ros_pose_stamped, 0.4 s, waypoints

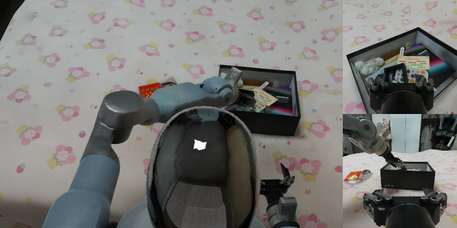R 418 -209 147, 95 14 -29, 15 -99 0, 104. L 733 -158 92, 58 -41 -71, -57 -82 0, 81. Camera -176 15 1175, 59 7 -81, 12 -99 0
right_pose: {position: {x: 0.4176, y: -0.2085, z: 0.1473}, orientation: {x: -0.801, y: -0.058, z: -0.594, w: 0.044}}
right_gripper: {position: 0.1036}
left_pose: {position: {x: 0.7326, y: -0.1581, z: 0.0921}, orientation: {x: 0.881, y: -0.278, z: 0.365, w: 0.115}}
left_gripper: {position: 0.0814}

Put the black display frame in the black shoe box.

left_pose: {position: {x: 0.7009, y: -0.1386, z: 0.1699}, orientation: {x: 0.880, y: -0.278, z: 0.366, w: 0.117}}
left_gripper: {position: 0.0826}
